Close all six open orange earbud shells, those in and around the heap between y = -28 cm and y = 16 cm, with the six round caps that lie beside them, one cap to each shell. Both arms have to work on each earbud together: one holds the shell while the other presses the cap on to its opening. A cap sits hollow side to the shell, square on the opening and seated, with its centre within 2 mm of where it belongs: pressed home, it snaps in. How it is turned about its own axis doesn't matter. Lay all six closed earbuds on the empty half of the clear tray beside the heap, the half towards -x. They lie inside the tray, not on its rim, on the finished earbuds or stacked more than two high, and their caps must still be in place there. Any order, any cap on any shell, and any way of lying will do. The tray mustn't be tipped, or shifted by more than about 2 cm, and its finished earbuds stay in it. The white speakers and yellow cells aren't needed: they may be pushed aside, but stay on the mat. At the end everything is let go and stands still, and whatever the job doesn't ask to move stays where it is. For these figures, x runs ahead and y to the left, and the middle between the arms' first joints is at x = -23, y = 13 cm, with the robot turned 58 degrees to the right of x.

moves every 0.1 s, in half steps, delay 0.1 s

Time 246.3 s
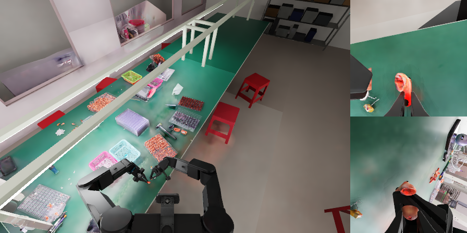C548 R457787358432550446479417449013e552731352 L453795353570560461440520422006e378722327

R492506496
R498506498
R502504498
R500504498
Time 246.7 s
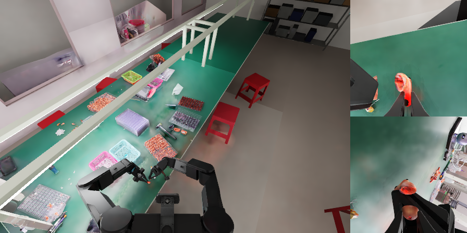C548 R455787358433550446479417449013e550731353 L453795353570560461440520422006e378722327

R500502496
R500502496
R500502496
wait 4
R500500496
R500502494
R500506492
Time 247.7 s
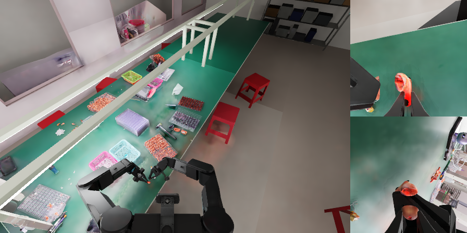C548 R455788358432550446479416449013e550732352 L453795353570560461440520422006e378722327

R500506490
R500502492
R500498494
hold
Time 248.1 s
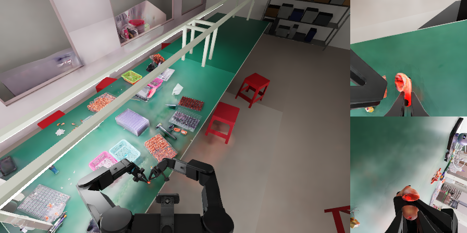C548 R455789357432550446479416449013e550732352 L453795353570560461440520422006e378722327

hold
hold
hold
hold
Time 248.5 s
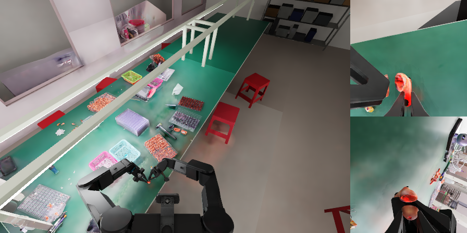C548 R455789356432550446479416449013e550732352 L453795353570560461440520422006e378722327

R504502502
hold
R502504502
R502506502
R502506500
R502508498
R500508496
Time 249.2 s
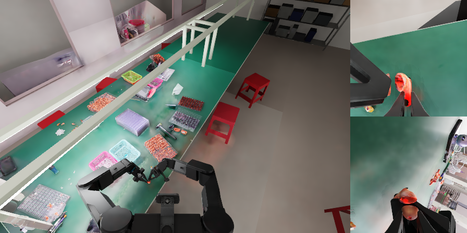C548 R455789356432550446480416449013e550733352 L453795353570560461440520422006e378722327

R500506496
R500508496
R500508494
R500510492
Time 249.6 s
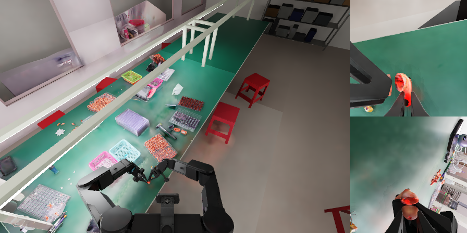C548 R455789356432550446479417449013e550733352 L453795353570560461440520422006e378722327

R498510490
R498508490
R497508488
R498508490
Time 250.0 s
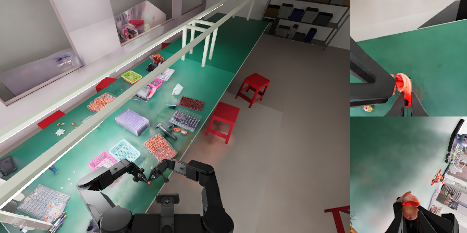C548 R454790355432550446479417449013e550733352 L452795353570560461440519422006e378722327

R500508490
R500508490
R500508490
R500508492
R500506496
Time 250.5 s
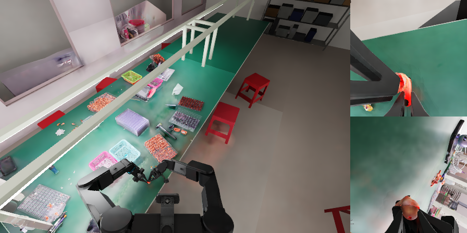C548 R454790354432550446479417449013e550734351 L452795353570560461440520422006e378722327

R500504498
R500504496
R500504496
R500504498
R500504498
R500502496
R500502496
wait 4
R500502498500498500516
R500502498500498500516
R500502502500500500510
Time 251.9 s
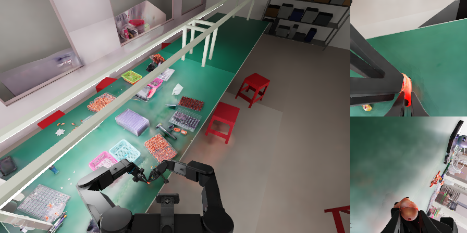C548 R454791354432549446480416449018e550734351 L452795353570560461440519422006e378722327

R499492512
R499484520 L500504496
R499484518 L498504496
R524462545 L495504488
R548434578 L493502480
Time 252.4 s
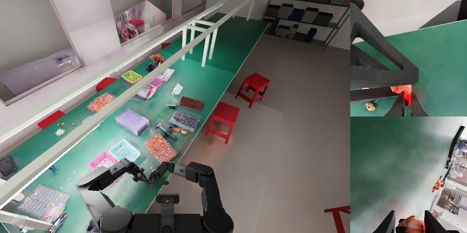C548 R455793351434550443480416450027e550734351 L453794354570560462440520422006e378722327

R554430588504506502500 L506488500496488506500
R560452575504508500500 L513476521495474514500
R563480523 L530464553499466518500
R566490491 L541462562495462520500
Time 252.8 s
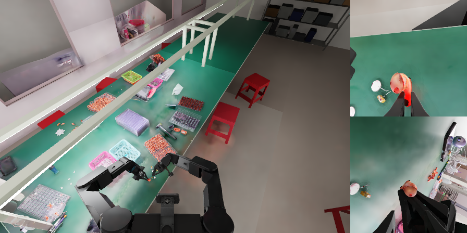C548 R463783363434551444480417449027e556728353 L454790358569566471450515415006e378722327

R565490475 L556468578495456522500
R555492471 L552478590493450526500
R527494479 L540492592493450532500
R511496485 L540494596496450534500
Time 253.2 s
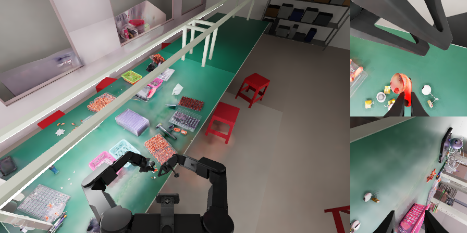C548 R473781361432549446479416449027e567727352 L464783373563577490480504402006e383725331

R506500494 L548506588495456532500
R506500494 L554516578493458528500
R506500494 L547522568493462522500
R508502498 L539520558493468518500
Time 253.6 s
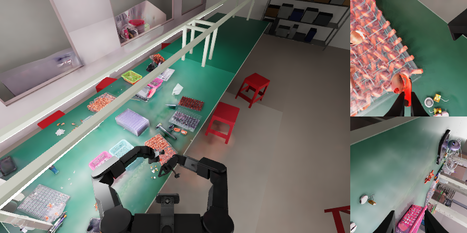C548 R473781359432549445481416449027e568727351 L473783392544589507515501401006e394722341

R508504502 L522522547495472516500
R506502502 L520522537497478514500
L511528520496490508500
L504532506
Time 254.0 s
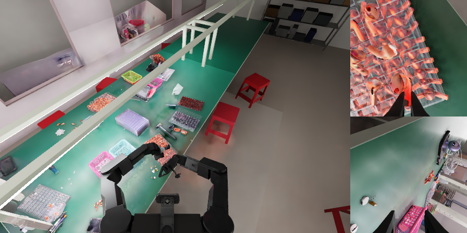C548 R474781359432549445480416449027e568727351 L478786401534593512532500405006e403724346

L494534500e510520496
L492534498e508522494
L502532494
L504534490
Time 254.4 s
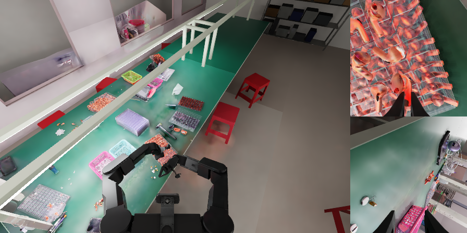C548 R474781359433549445480416449027e568727351 L477788403533594512532501405006e405725347

L502526490
L502522490
L502522490
L502522490
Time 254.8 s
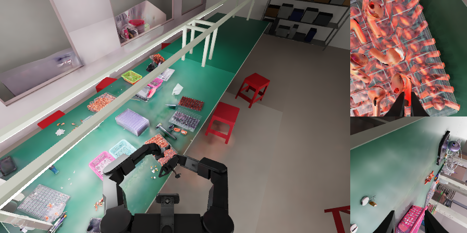C548 R474781359433549445480416449027e568727351 L477790403533594512533501405006e406726347

L502520490
L501520488
L502516490
L500508496
hold
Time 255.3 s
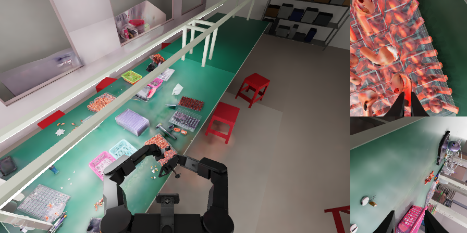C548 R474781359433549445480416449027e568727351 L478792401533594511533500405006e406727346

hold
L500502500500500500523
L500502500500500500523
L500500500500500500515
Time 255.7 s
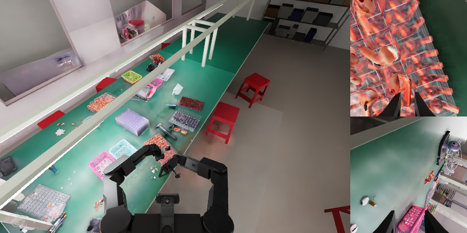C548 R474781359433549445480416449027e568727351 L477792401533594511533500405019e406727346

hold
hold
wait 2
L498480498
L496458498
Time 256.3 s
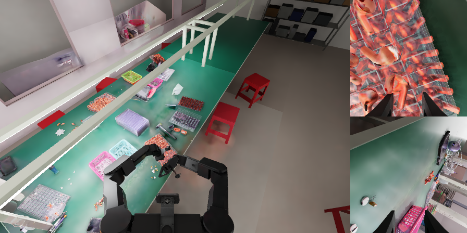C548 R474781359433549445480416449027e568727351 L477792401532594511533500405027e406727346

L488436501506498492500
L474422507509494484500
L455418512511488475500
L451420512515486469500
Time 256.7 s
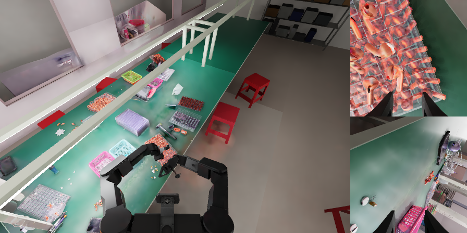C548 R474781359433549445480416449027e568727351 L477786400536593511533499406027e402726345

L458430506513490471500
L464450496509492478500
L482476493503496488500
L492488492
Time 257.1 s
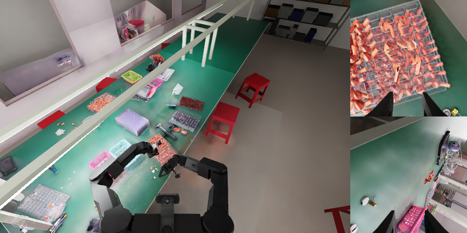C548 R474781359433549445480416449027e568727351 L468772402551583523541501409027e390724337

L498492498
L500492498
L500492498
L500492498
L496494498
